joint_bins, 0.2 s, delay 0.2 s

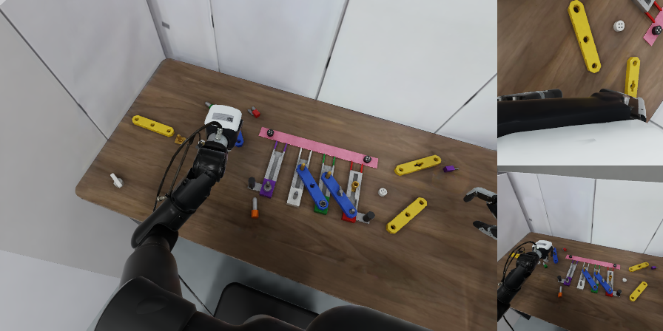R joints -67 -82 118 -11 -1 7 -43, 419 -349 136, 15 32 -94, 79 53 31, 47, tips -49 124 171, -44 187 168, -39 122 101, -55 121 97, -76 122 92. L joints -20 28 -13 -25 88 28 -72, 452 276 97, 7 -2 -100, 100 -5 7, 28, tips 29 132 176, 27 177 174, 27 120 107, 46 120 106, 67 124 106. Camera 56 99 807, 42 13 -90, 31 -95 0

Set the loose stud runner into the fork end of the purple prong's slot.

128 128 128 128 128 128 128 120 128 128 128 128 128 128 128 128 128 128 128 128 128 128 128 119 87 196 149 174 74 118 67 128 128 128 128 128 128 128 128 128 128 128 128 128 128 128
